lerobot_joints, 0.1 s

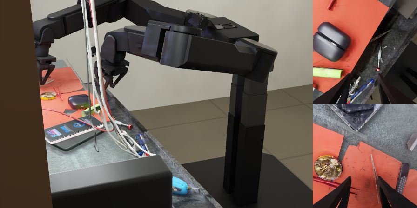R joints -106 17 114 -54 -110 -3 75, 743 -138 52, 16 3 -99, 49 -87 6, 46. L joints 111 -27 -103 107 109 24 -67, 540 38 68, 18 -19 -97, -79 -61 -3, 47. Torso joints 220. Base. Camera 845 1441 649, -29 -86 -41, -95 32 0
{"right_j1.pos": -105.6, "right_j2.pos": 17.3, "right_j3.pos": 113.8, "right_j4.pos": -53.5, "right_j5.pos": -110.3, "right_j6.pos": -2.9, "right_j7.pos": 75.3, "right_grip.pos": 46, "left_j1.pos": 111.3, "left_j2.pos": -27.0, "left_j3.pos": -102.7, "left_j4.pos": 106.6, "left_j5.pos": 108.8, "left_j6.pos": 23.8, "left_j7.pos": -67.4, "left_grip.pos": 47, "t1.pos": 220.0, "forward.pos": 0.0, "left.pos": 0.0, "turn_left.pos": 0.0}

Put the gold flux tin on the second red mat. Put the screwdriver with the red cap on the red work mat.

{"right_j1.pos": -106.2, "right_j2.pos": 16.2, "right_j3.pos": 113.8, "right_j4.pos": -56.0, "right_j5.pos": -111.2, "right_j6.pos": -9.4, "right_j7.pos": 74.8, "right_grip.pos": 54, "left_j1.pos": 111.9, "left_j2.pos": -23.3, "left_j3.pos": -102.1, "left_j4.pos": 110.2, "left_j5.pos": 109.9, "left_j6.pos": 30.6, "left_j7.pos": -66.0, "left_grip.pos": 39, "t1.pos": 220.0, "forward.pos": 0.0, "left.pos": 0.0, "turn_left.pos": 0.0}
